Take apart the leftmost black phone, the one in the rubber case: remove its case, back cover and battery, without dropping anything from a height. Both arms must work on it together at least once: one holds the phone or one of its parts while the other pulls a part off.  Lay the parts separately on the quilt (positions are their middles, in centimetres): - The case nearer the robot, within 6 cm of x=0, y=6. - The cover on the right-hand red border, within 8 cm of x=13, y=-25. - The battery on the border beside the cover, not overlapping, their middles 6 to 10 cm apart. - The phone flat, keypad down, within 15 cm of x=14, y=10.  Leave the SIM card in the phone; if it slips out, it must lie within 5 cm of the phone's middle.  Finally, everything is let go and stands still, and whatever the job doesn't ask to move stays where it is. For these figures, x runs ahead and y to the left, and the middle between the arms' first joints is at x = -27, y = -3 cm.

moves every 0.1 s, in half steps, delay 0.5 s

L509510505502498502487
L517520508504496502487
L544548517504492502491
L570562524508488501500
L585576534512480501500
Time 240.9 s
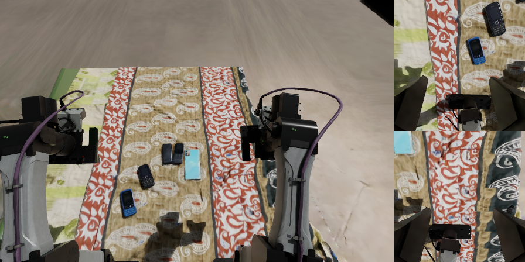C551 R549643338498587549600500504087 L410640334497586550600500506087

L585584546514470500500
L578598556514458502500
L573606561514450502500
L563608562514446502500
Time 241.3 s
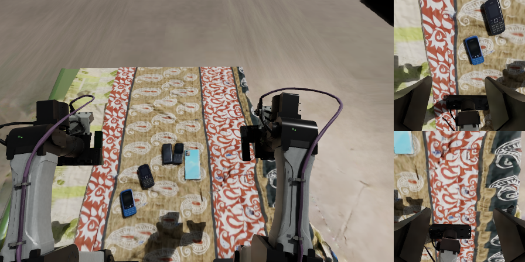C551 R549643338498587549600500504087 L417649335498589546600500504074

L557612561514444500500
L544604556514448500500
L537596549514454500500
L527586545514462500500
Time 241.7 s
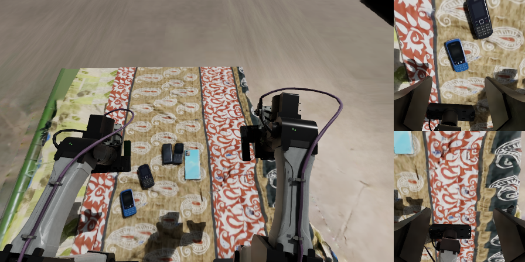C551 R549643338498587549600500504087 L432667338493589545599501513074

L520582539514470502500
L512574534512480501500
L507566529510486503500
L503554525508490503500
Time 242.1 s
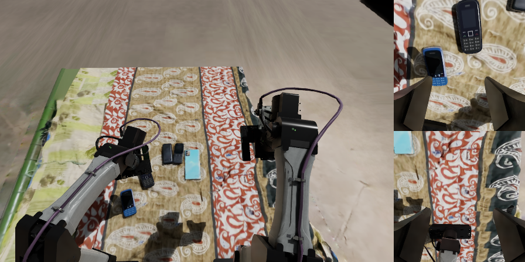C551 R549643338498587549600500504087 L441686344484589543594501533074

L502546520508494503500
L498534514506496503500
L497526510504496502500
L499510506
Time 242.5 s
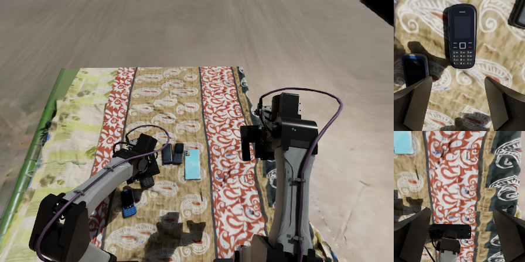C551 R549643338498587549600500504087 L444699347480588543591500542074

L500500502502500502500
hold
hold
hold
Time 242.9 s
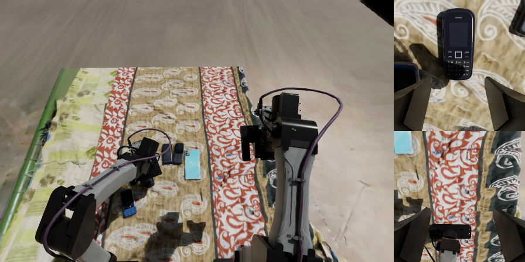C551 R549643338498587549600500504087 L444704350480587545590498543074

hold
hold
hold
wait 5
L496520502496500498500
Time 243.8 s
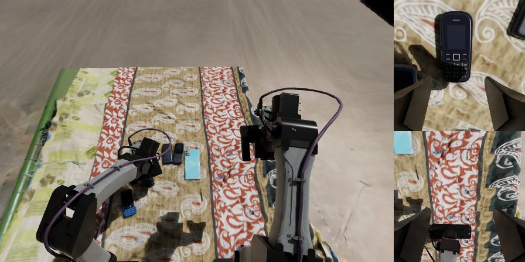C551 R549643338498587549600500504087 L445704350480586546590498543074

L494538503494502497500
L491556509494502497500
L490568515494502497500
L490562517
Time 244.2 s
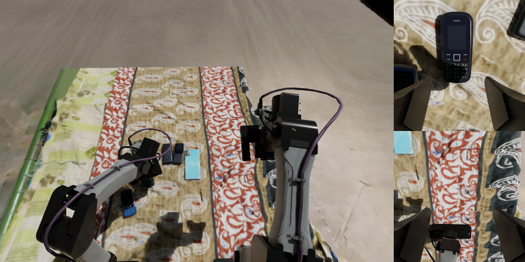C551 R549643338498587549600500504087 L444704350479586546590498544074

L493552521499502494500
L498534518501504494500
L500526516501504494500
L501512512503502494500
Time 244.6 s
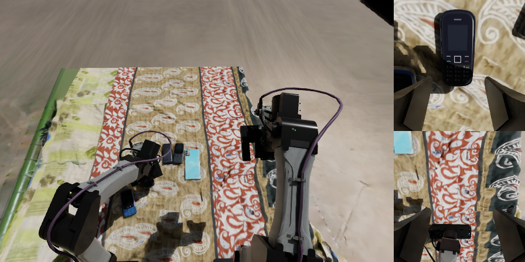C551 R549643338498587549600500504087 L444710350478587544590501544074

L501504512502498496500
L499502508
L499502506
L499502506
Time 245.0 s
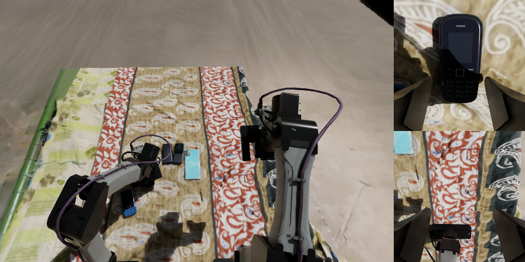C551 R549643338498587549600500504087 L443715352478587545590501544074

L499502506
L499502506
L499502506
L497502506
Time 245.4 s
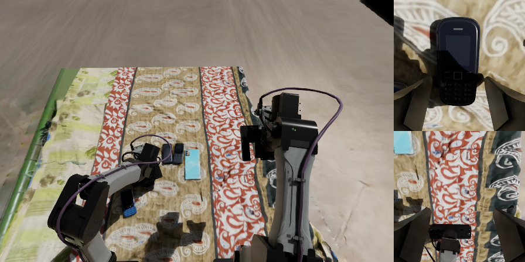C551 R549643338498587549600500504087 L443716352478586545590500544074

L499502506
L499502506
L501500506
L501500506
L501500506
L501500506
L502500502500500498460
L500500500500500500460
L502498500500500500460
L502498500500500500460
L502498500500500500460
L502498500500500500460
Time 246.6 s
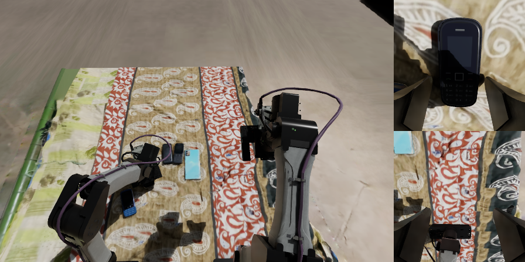C551 R549643338498587549600500504087 L442716352478587545590500544058

L502498500
L502498500
R486506502502502498467 L504478504502500500490
R473510507502504498467 L505458509504500498490
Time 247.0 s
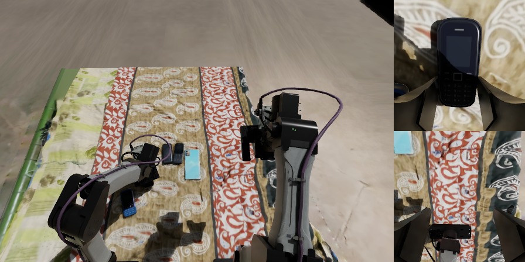C551 R549643338498587549600500504087 L442716352478586545590500544052

R430524514504504504479 L503440508
R397528518505508511500 L504426504
R364542524501510526500 L502408498503512490490
R351548531497516540500 L501394494502524482490
R353550535494522554500 L498392496504548470490
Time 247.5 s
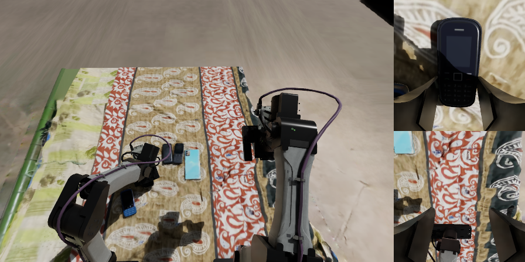C551 R547645338497588547600500506055 L442715353478587545590500544052

R350550539491522563500 L500398496504568462490
R346550542487522573500 L507428493499578458490
R340548542485520579500 L517448492497584455490
R338544541484520587500 L525454491499584456490
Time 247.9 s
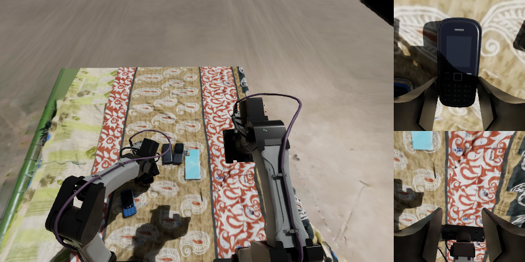C551 R527654340489590543599508508054 L443707354482587546590497542052

R336538543483518591500 L529456491503582456490
R340532545485516591500 L529462491503574458490
R339524547487514589500 L527464489503568460490
R349516549490512581500 L524464487502560464490
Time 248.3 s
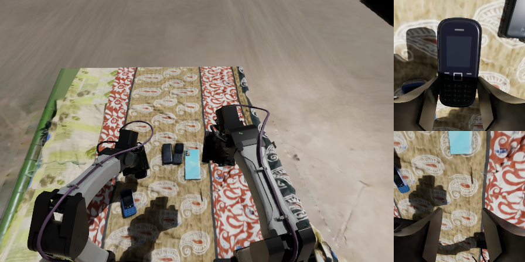C551 R506664343468587538593535497054 L438697356509588547596480520052

R357510550493510574500 L522462486502554466490
R375506554499510556500 L520464486502544470490
R389506557505512543500 L518466486501538472490
R403494555508508531500 L518470482501528478490
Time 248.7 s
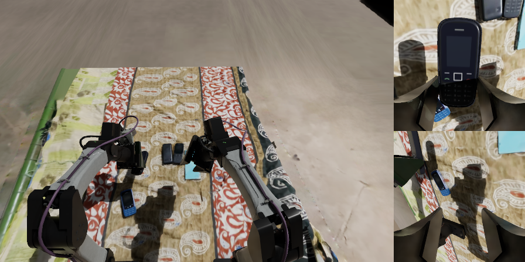C551 R485676347442574534573566482054 L438693358537584540593463491052

R413488552511506523500 L516474484500520482490
R432490548510506515500 L516484482499514488490
R442484548513506512500 L516492484499508492490
R457478541513504510500 L514494486499506492490
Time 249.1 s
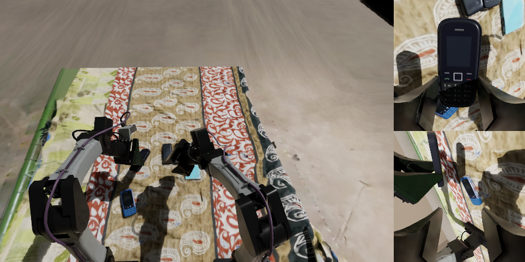C551 R467683353427560534554580474054 L438690360552579532585454473052

R468480532511504509500 L514492488499506492490
R480480520507502507500 L514494486499506492490
R487480509505498507500 L514494486499506492490
R487478507505498505500 L514494486499506492490
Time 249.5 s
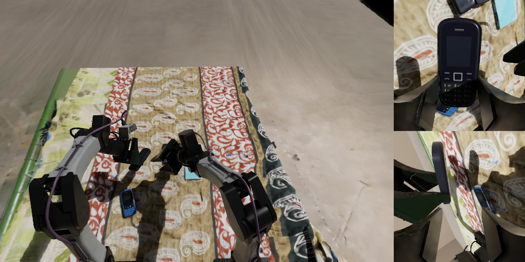C551 R456687357424555535548584474054 L438689359556578530582453469052

R487480509505498505500 L514494484499506492490
R487480509505498505500 L514494484499506492490
R487480509505498505500 L514494484497506492490
R487480509505498505500 L514494484497506492490
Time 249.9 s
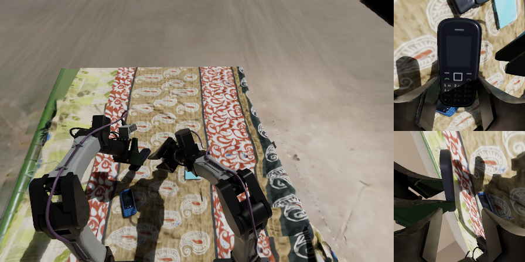C551 R454686358424553537547585475054 L438689359556578530582453469052

R487480507504498504500 L514494484499506492490
R489482507504498504500 L514494486499506492490
R492488503 L514494486499506492490
R494494501 L514494484499506492490
R494494501 L514494484497506492490
R494494501 L514494484497506492490
R494494501 L514494484499506492490
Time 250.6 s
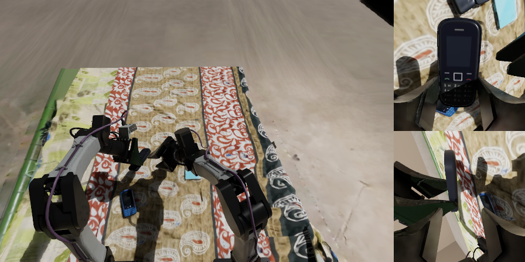C551 R454685359423552537546585476054 L438689359556578530582453469052

R494494501 L514492486499506492490
R494494501 L514494486499506492490
R494496501 L514494484499506492490
R496498500 L514494484497506492490
R496500498 L514494484499506492490
L514494484499506492490
L514494484499506492490
R483504506500498504500 L507496493498504496490
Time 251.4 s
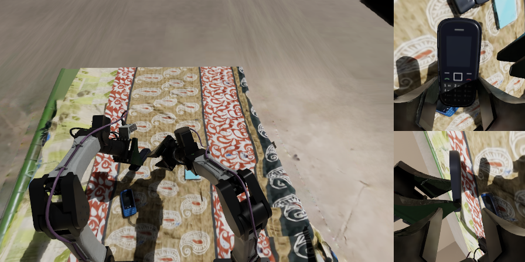C551 R453684359423551538546586477054 L438689359556578530582453469052

R470508515501498506500 L500500500500500500490
R453516523501496506500
R445520526503496508500
R443518525503496508500
R447516524505496509500
R457510523505498507500
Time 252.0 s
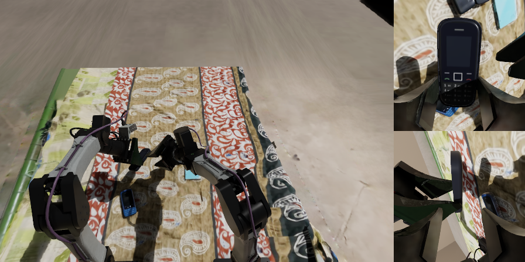C551 R451685360422551537546586477054 L438689359556578530582453469052

R465508520505500507500
R476504517503500506500
R484502514
R493498507
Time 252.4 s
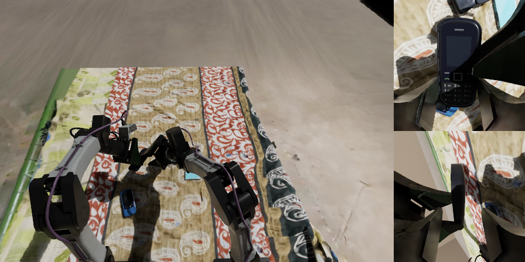C551 R443690363420549534545587478054 L438689359556578530583453469052

R500496502
R500496502
hold
hold
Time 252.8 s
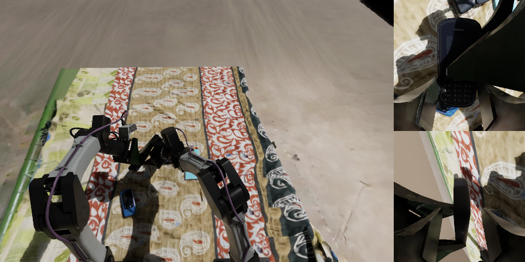C551 R438691366419547534543588480054 L438689359556578530583453469052

hold
R500498500500500500460
R500500500500500500460
R500500500500500500461
